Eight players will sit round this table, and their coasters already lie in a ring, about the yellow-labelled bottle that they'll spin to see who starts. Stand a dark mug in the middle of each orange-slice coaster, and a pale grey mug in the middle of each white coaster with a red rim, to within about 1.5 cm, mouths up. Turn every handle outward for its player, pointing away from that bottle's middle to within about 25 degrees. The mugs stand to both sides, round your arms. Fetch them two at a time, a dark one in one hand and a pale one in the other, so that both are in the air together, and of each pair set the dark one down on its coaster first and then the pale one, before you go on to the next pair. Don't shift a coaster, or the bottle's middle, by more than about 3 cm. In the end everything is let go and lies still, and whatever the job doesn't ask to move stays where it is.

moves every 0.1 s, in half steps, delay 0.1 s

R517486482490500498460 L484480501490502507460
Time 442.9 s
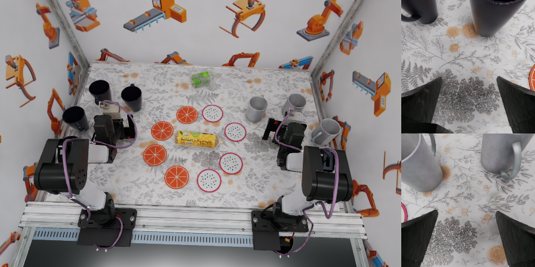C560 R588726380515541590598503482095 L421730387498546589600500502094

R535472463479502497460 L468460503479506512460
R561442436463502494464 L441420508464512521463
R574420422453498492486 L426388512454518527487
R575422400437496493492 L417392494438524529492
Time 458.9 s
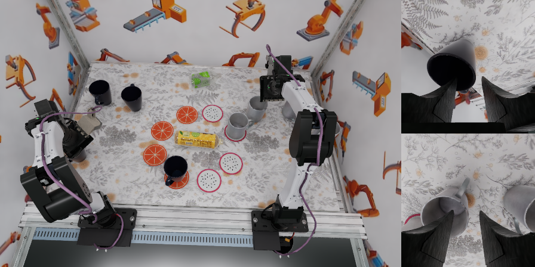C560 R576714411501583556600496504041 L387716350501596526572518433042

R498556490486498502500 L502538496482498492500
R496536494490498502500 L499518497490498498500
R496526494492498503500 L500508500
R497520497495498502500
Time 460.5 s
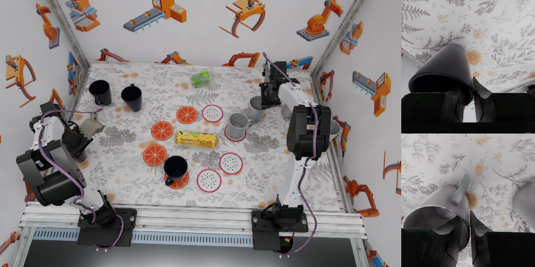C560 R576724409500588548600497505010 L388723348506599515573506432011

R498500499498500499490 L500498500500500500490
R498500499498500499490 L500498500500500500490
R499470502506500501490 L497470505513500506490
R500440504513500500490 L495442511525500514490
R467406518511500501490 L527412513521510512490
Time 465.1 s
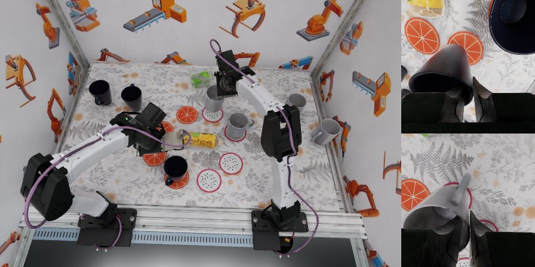C560 R528710413493582557599499513010 L459714348524596518505517402010

R497500497 L494560489477500516490
L494552489480500515490
R501524498495500497490 L493542490483500512490
R502548496489500495490 L493540490484500510490
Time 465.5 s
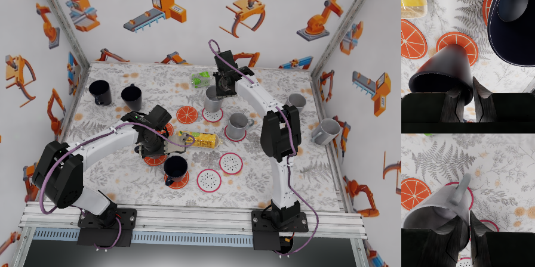C560 R527710413493582557599499514010 L459721347517598509504508400010

R503568495485500493490 L495528491488500508532
R503578495484500492490 L496518494491500505532
R503568493485500493491 L496512494494498504526
R503554493489500495491 L497506492495498502500
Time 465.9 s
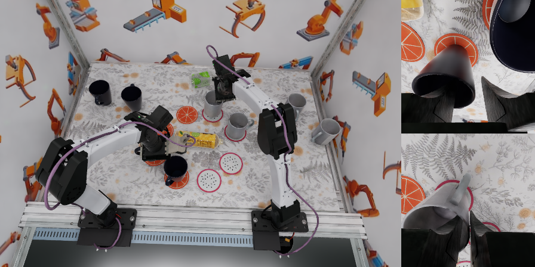C560 R528719412495586551599497514010 L459723348516598508503508400041

R503544495491500496490 L498482495503498495500
R503542495491500496490 L501456498512498488500
R503544495491500496490 L500416504526498477500
R503550493489500495491 L496390509534498469500
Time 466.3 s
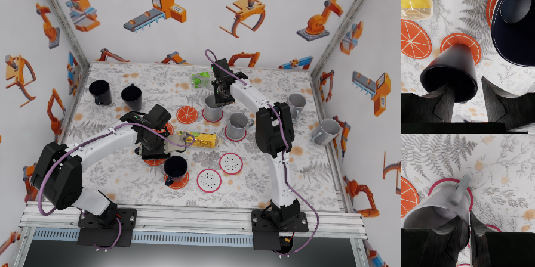C560 R528724412497588548599496514010 L460717349521597515504514401042

R503546495491500496533 L478406543527500475500
R503542495491500496532 L461428579515504483500
R503528495493500497525 L451466612500508491500
R503506495496500498500 L454492613489516495500
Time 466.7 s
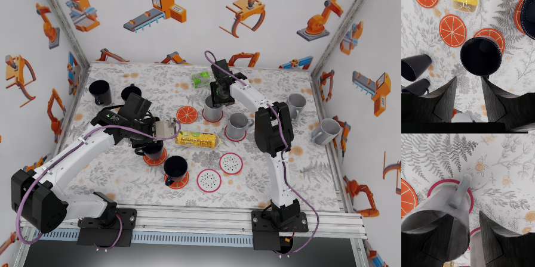C560 R528726412497588548599496514041 L454699360532587537510535407042

R501476498504500502500 L460510609482524496500
R499450502507500503500 L463514609481526493500
R501406503516498508500 L463514609482526492500
R503364503524498509500 L462518606481526489500
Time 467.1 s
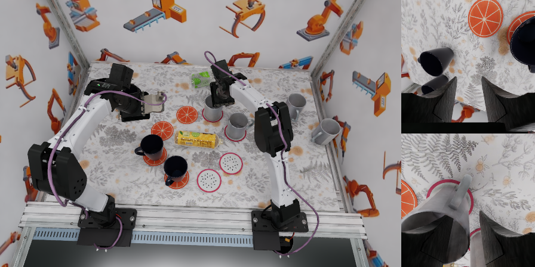C560 R528725412497588548599496514041 L444696383532588536507535407042

R544350500525486507500 L463528600479526488500
R588364496519476502500 L463538593478524485500
R630414490505466494500 L473560567474520486500
R661460486496460485500 L483576545469516486500
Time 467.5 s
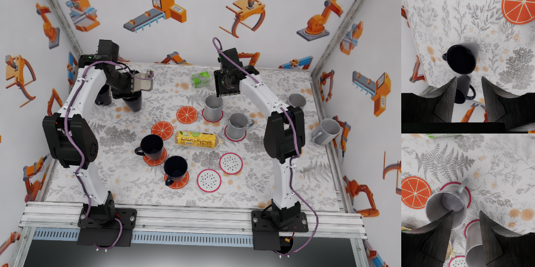C560 R532704414489580559598499520041 L434695405534588534499536407042

R664496474487454481500 L501584507465512486500
R651506460483448479500 L510582487465510486500
R639500456485444480500 L514564474471506487500
R637492456489442482500 L514546475475502486500
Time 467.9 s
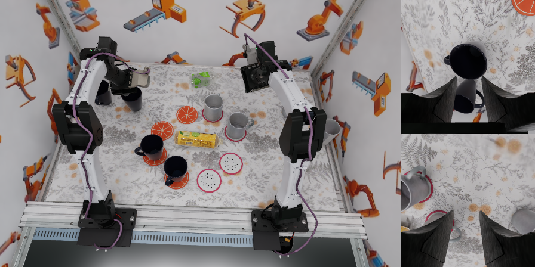C560 R560701415486581556594493533041 L432703412536590525494529405042

R639486456491442485500 L513536477480500486500
R637480460495442487500 L513536477480500486500
R631486464495444487500 L512536479480500486500
R625508463492444488500 L510536478480500486500
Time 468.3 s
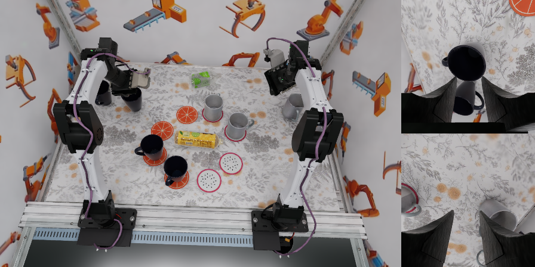C560 R584698412482583552584485552041 L432704411537590524494528404042

R596544463483450494500 L508534482481500489500
R574574464476456500500 L504524486486500491500
R534582465473468505500 L506510492494500495500
R506576468474478508500 L503496497
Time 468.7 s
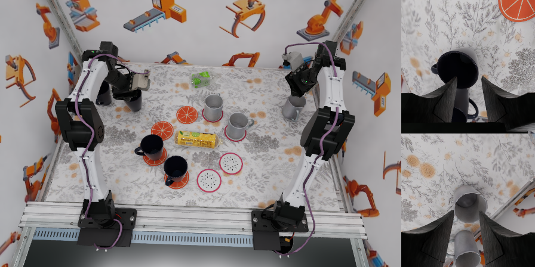C560 R603701411478585548572481566041 L433709409541590517495520402042

R491548472481484509500 L502494501
R489530475485490509500 L500496500
R491522476488492508500 L499496502
R493522477488494508500
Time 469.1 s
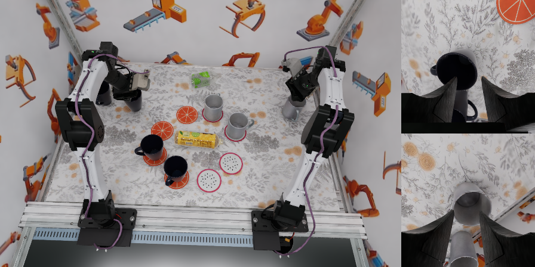C560 R604706410476587543568484571041 L434708409542589516495520402042

R493522477488494508500
R491520476488496508500
R492520479488496508500
R492518483490498507500
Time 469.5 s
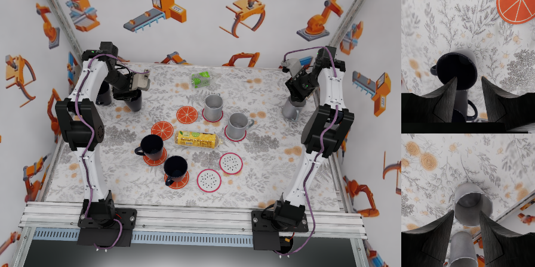C560 R603706410474587542567486573041 L434708409542589516495520402042

R496512489494498504500
R501502494
hold
R503498499
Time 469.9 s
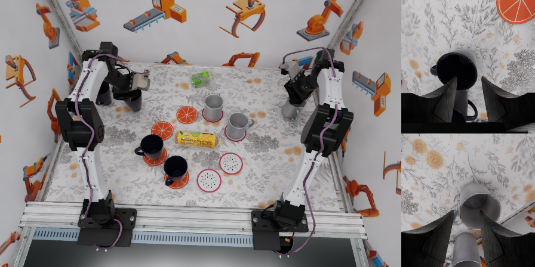C560 R602708408471588538566490574041 L434708409542589516495520402042

R504498500
R504498500
hold
hold
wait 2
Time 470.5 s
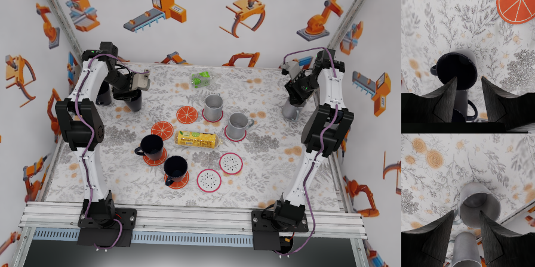C560 R603708408471588538567490574041 L434708409542589516495520402042

hold
R500528496493502501500 L498524499495500502500
R500556487485504504500 L496550498488500503500
R499574484480504504500 L497570497483500503500
R499586484478504505500 L496590494479500503500
R501578489480502504500 L496588494479500503500
R502562492486502502500 L494578493481500502500
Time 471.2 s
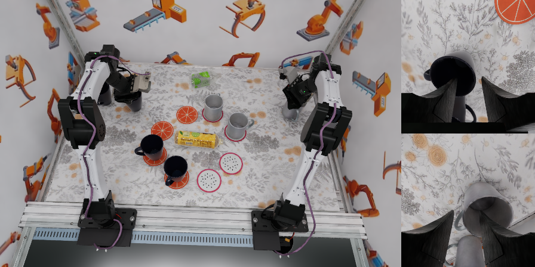C560 R602716406469590531567497574041 L434714408542590511495515401042

R503544495490502502500 L494560493486500502500
R503532495493504501500 L496546494489500504500
R503526497494504499500 L496538494492500503500
R503526497494502499500 L496538494492500503500
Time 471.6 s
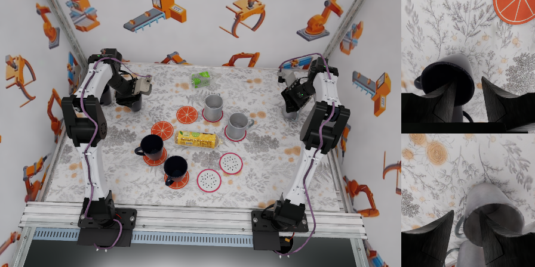C560 R602721405468591528567501574041 L434719408542590508495511401042

R503524499496502500488 L495538491490500502487
R503524499496502500488 L496538489489500504487
R503520499496502500478 L496538489489500504478
R503520499496504500485 L496538489489500504486
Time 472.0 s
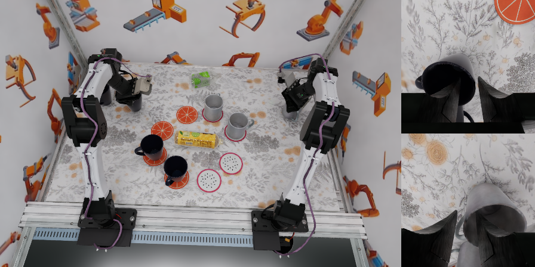C560 R602722405468591527567502574027 L433719409542590509495512401027

R503518499496502500491 L496538489490500502491
R503512499 L497536492490500502500
R502506501 L497526492493500501500
L498512495
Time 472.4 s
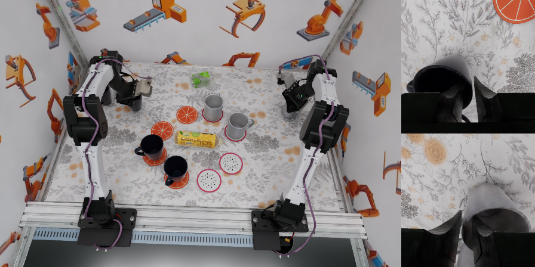C560 R602724405467591526567503574015 L433723408541591505495508400015

R500500500501502498485 L499502497500500500484
R502500501501502498485 L501498498500500500485
R501500498498502499490 L501498494497500501491
R499500497498500499490 L501498494497500501491
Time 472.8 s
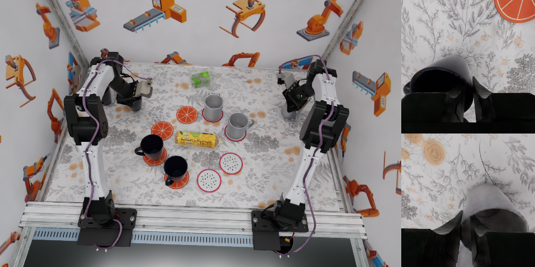C560 R602724405468591526567503574011 L433724408541591505495508400010

R499500497498500499490 L499498493497500501491
R502472501506500496490 L497470497504500500491
R502446505513500495490 L497440501513500500491
R481416478511492494490 L532410493509496500491
R460388453511484496490 L567378485507492499491
R434380419508470497490 L612370477503486497491
R411376397507458499490 L650368477504484495491
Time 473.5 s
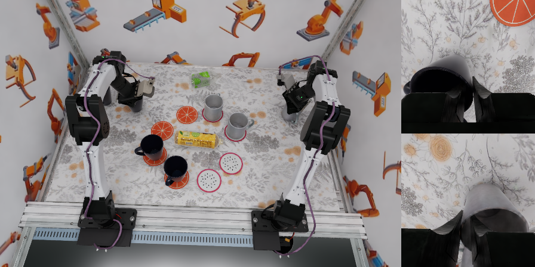C560 R601722401467591524567504574011 L437721407539592503497505400010

R393390384509448500490 L665382473505480494491
R386410379508444502490 L662394469507476494491
R389428378508442502490 L651406473512474492491
R391436379510442502490 L646412479517472492491
